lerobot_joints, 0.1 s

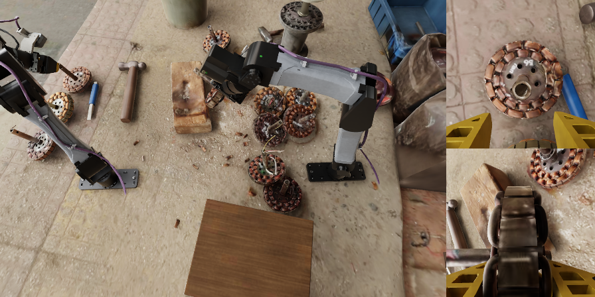R joints 73 108 111 -69 29 100, 203 -11 244, 57 21 -79, -40 -77 -49, 34. L joints 40 122 110 -68 33 55, 400 623 138, 47 -31 -83, -34 -93 15, 44. Camera -283 12 844, 42 -2 -91, -4 -100 0
{"right_j1.pos": 72.9, "right_j2.pos": 107.5, "right_j3.pos": 111.3, "right_j4.pos": -69.0, "right_j5.pos": 28.8, "right_j6.pos": 100.4, "right_grip.pos": 36, "left_j1.pos": 40.2, "left_j2.pos": 121.7, "left_j3.pos": 110.0, "left_j4.pos": -67.8, "left_j5.pos": 32.7, "left_j6.pos": 54.8, "left_grip.pos": 47}

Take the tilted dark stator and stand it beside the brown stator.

{"right_j1.pos": 73.0, "right_j2.pos": 104.9, "right_j3.pos": 110.6, "right_j4.pos": -66.4, "right_j5.pos": 30.4, "right_j6.pos": 100.2, "right_grip.pos": 0, "left_j1.pos": 35.7, "left_j2.pos": 107.1, "left_j3.pos": 98.9, "left_j4.pos": -74.4, "left_j5.pos": 38.4, "left_j6.pos": 50.5, "left_grip.pos": 48}
